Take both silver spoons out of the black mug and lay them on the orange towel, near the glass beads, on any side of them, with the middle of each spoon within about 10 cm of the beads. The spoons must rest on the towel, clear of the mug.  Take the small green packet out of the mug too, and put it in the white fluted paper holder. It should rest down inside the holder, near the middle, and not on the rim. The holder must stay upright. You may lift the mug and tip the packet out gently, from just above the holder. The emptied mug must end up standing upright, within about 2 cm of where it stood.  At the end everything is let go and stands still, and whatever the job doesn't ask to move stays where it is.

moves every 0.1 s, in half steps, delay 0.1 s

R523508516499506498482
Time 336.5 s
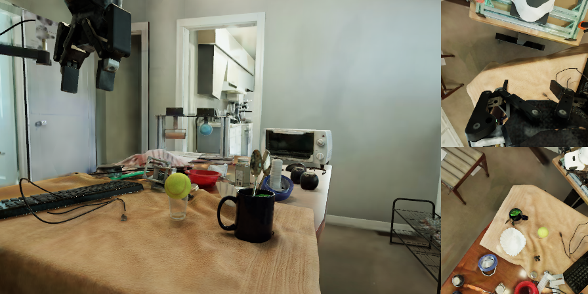C506 R451498349495599490417502556087e376405270

R549518531501512498482
R572524546501518496485
R568522540499516498494
R578522546498518499482
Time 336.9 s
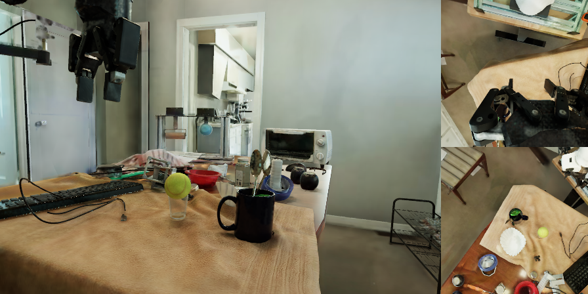C506 R456501352496600492419502559069e379402273

R584522550497520497482
R594524556499522496484
R578518546499518496494
R583520547497518497482
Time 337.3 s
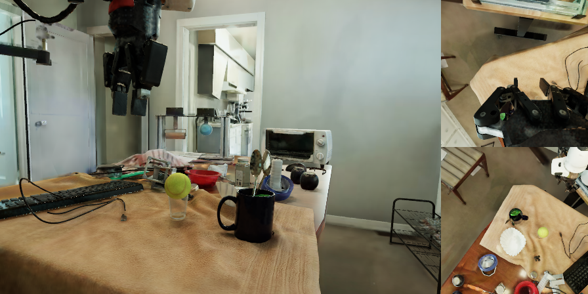C506 R465504359497600492424502565051e388397283

R586522550498520494482
R594524556498522494482
R580520545498518494490
R583522547496518495490
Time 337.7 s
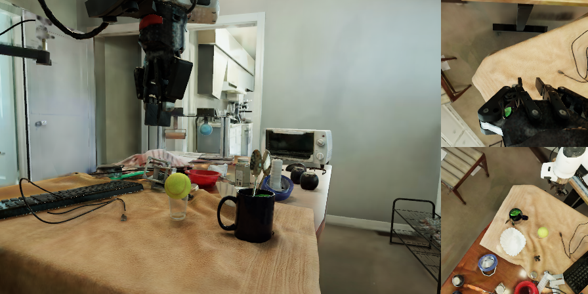C506 R475508365497600493430503571034e397395292

R588522549498520494492
R595524553498522492491
R580520545498518494500
R583522547498518494500
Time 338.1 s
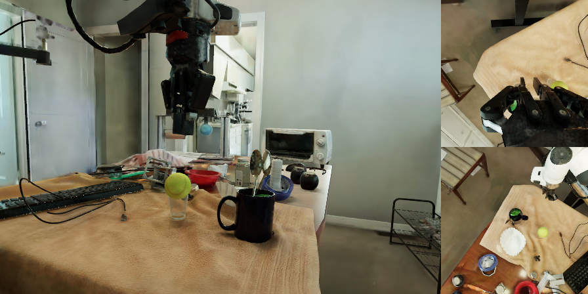C506 R484511371498600493436504577025e406395301

R586524550498520494500
R596524555498522492500
R581520547498518494500
R585524548498518494500
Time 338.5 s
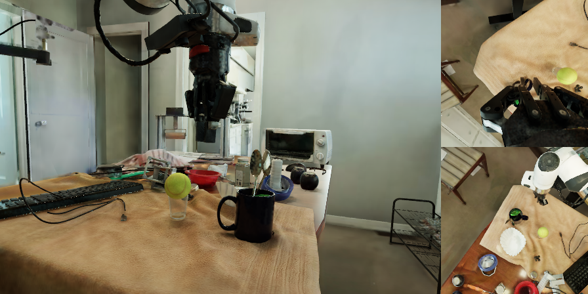C506 R494514377499600494443505582025e415396308

R588524549498518494500
R593524552500520492500
R583520547500518494500
R577520542498516494500
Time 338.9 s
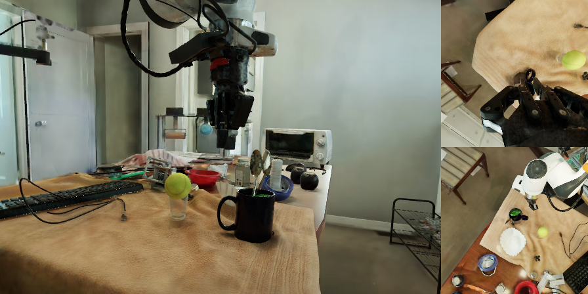C506 R503518383500600494450505586025e424399315

R571516535498514494500
R566514533498514494500
R558510527498512494500
R550508523498510494500
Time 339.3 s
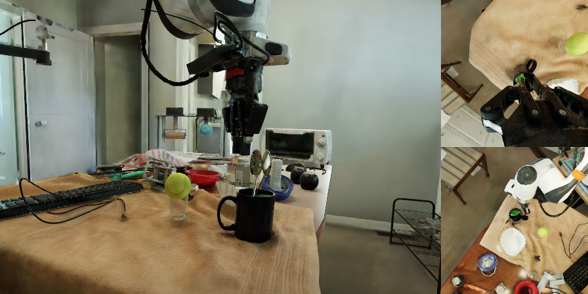C506 R511521388501600494455506589025e430402321

R543504519498508494500
R538502516499508496500
R536502515499508496500
R530500510499506496500
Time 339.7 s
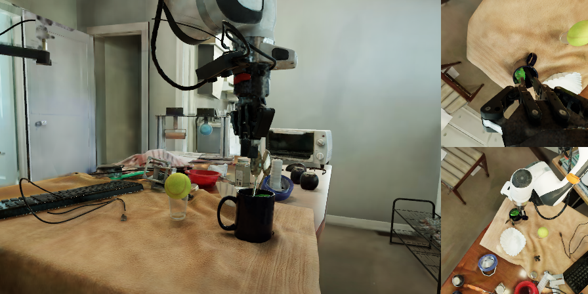C506 R515522391501600494458506590025e433404323

R530500510499506496500
R530500510499506496500
R527500507499506496500
R523498506499506496500
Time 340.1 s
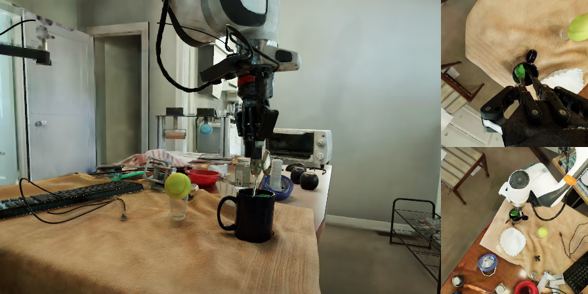C506 R517523392502600494459506591025e435405325

R520498503499504496500
R517496501
R515496502
R515494502
R515494502
R515494502
R515496502
R515496500
R513496500
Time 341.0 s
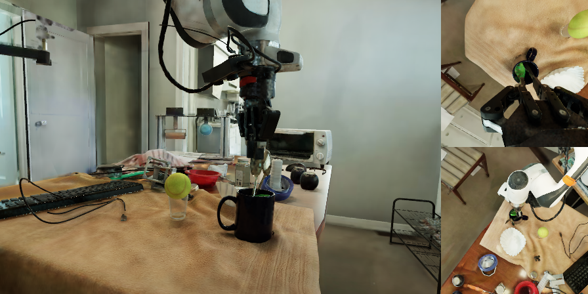C506 R518523393502600494460506591025e436406325

R513498500
R511498501
R511498501
R511498501
R510498499
R510498499
R508498500
R508498500
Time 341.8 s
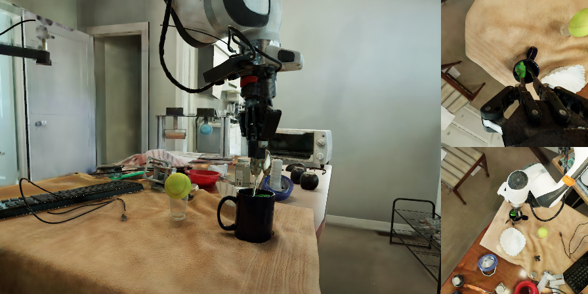C506 R519523393503600494461507592025e436406325

R506498500
R506500500
R504500501
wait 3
R506530500500502500500
R509560502500504500500
R509564502
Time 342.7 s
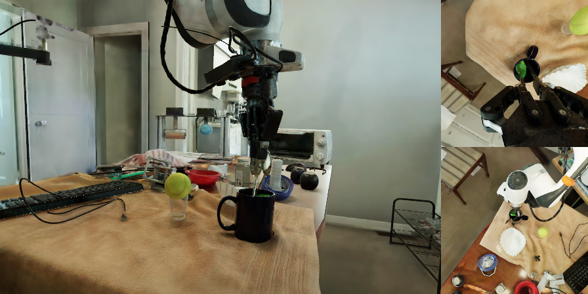C506 R520524393503600494461507592025e437407326

R511580503500504500500
R511586503500506500500
R509568503
R509564502
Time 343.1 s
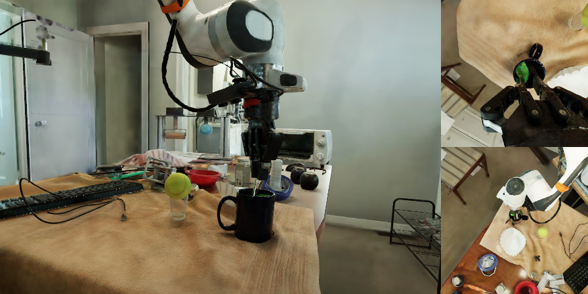C506 R521535393502600493463507593025e441410329

R508556500
R508542500
R506530500
R506524500
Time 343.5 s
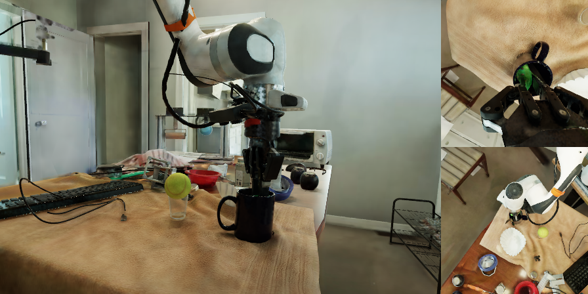C506 R522544392502600493464507593025e444414332

R504522501
R504518499
R504516499
R502512499
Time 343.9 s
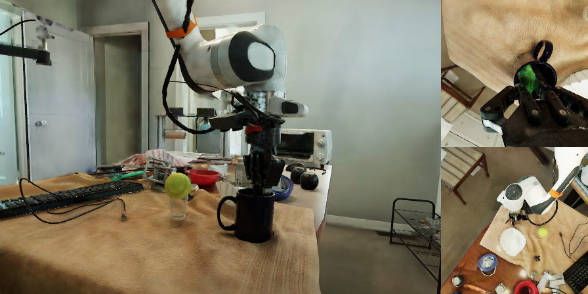C506 R522547392502600493465507593025e445415333

R501508502
R499508502500500500475
R499508502500500500475
R499506502500500500477
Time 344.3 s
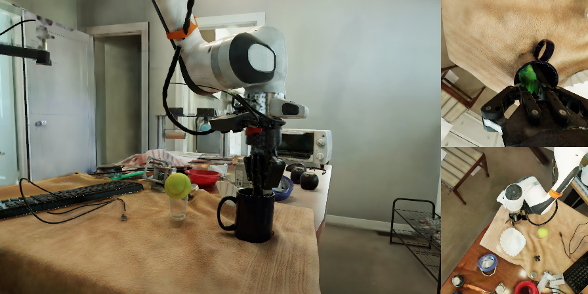C506 R522547392502600493465507593018e446416333

R499506502502500499486
R499506502502500499486
R499506502502500499486
R498506501
R498506501
R498504501
R498506501
R496490501
R496474501
R496442501
R496410499
R490378495
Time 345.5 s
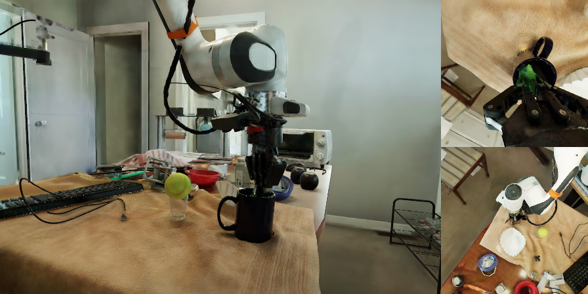C506 R524546393503600494465507593013e445415333

R485358492
R482348489
R478348490
R476392490497498505489
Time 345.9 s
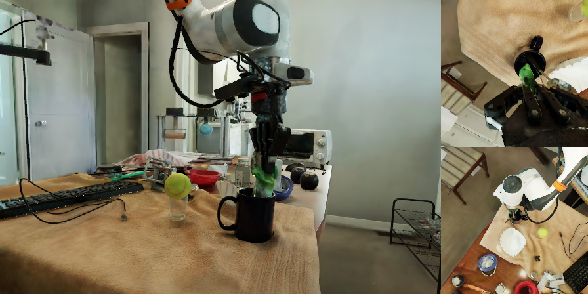C506 R525528393505600494466507594008e440410329

R476434490497498505495
R475472493497498505495
R477492494497498505495
R479496494497498505495
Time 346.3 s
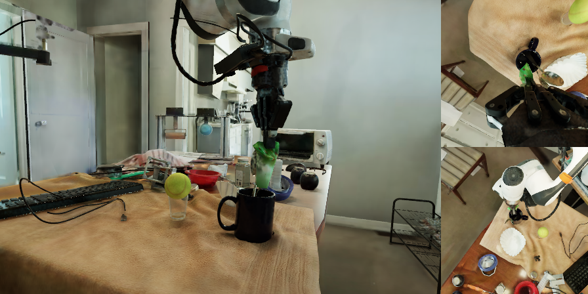C506 R525517393505600494466507594005e437407325

R479496494497498505495
R479496494
R482494495
R487494498
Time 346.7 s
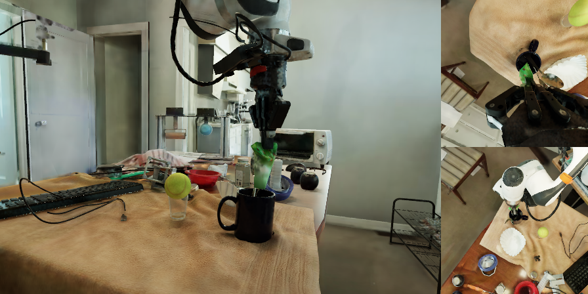C506 R524518393504600493466508594005e436407326

R491492498
R495492497
R495492497
R495492497
R495492497
R495492497
R495492497
R495494497
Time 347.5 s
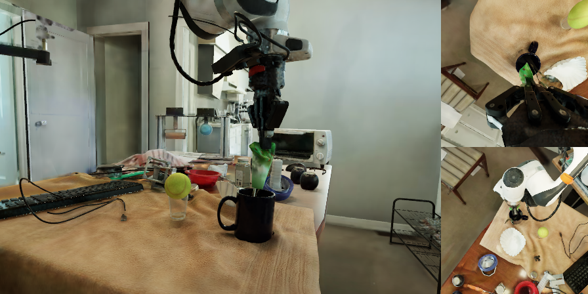C506 R523518392503600492465508593005e436406326

R495496497
R495500497
R496502499
R498504499
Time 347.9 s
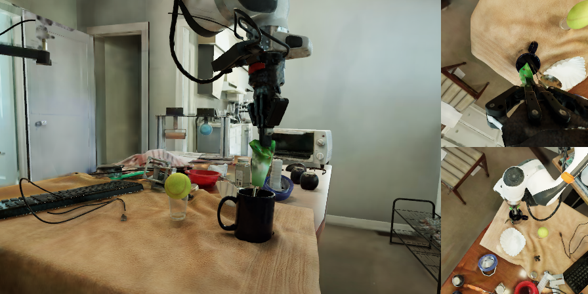C506 R523517392503600492465508593004e436406325

R498504499
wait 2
R515456510498496499495
R532412522494492495495
R548370534489488493495
R561348543486486489495
R563364552481486487495
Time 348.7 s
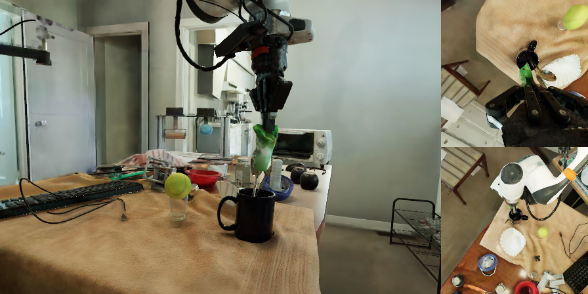C506 R525505394504599490463511592004e435406325

R564388560479484485495
R559436574474482483495
R557474585472478481495
R550516598467476481495
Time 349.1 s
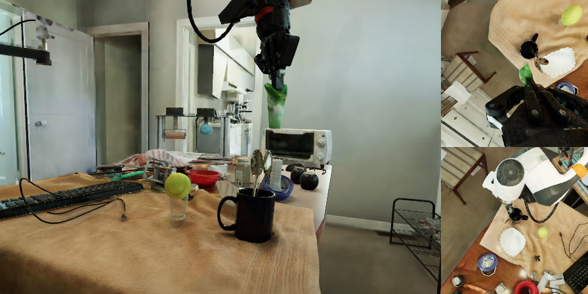C506 R530486401513598482457522588004e436408329

R545540603465476479495
R539542582472482483495
R533550578475484485495
R530554574476486482495
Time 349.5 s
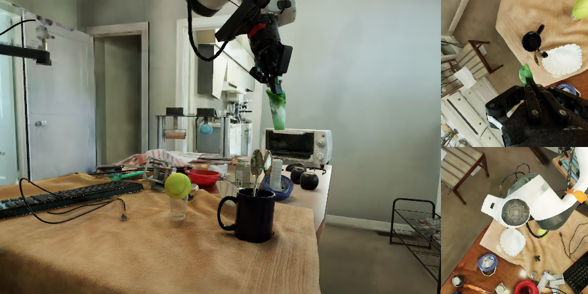C506 R532489413524593470449538577004e439416341

R530554573475486480495
R520564575475484480495
R514572577475484480495
R512568567478488482495
